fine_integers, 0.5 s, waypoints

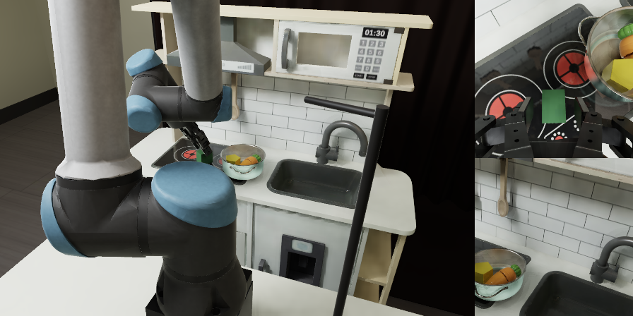R 417 196 55, 40 -27 -88, -56 -83 0, 44. Camera -379 -203 520, 82 30 -49, 35 -94 1
41719,19624,5491,27777,-8567,7142,4387

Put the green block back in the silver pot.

42093,19362,4168,27702,-8772,7189,0
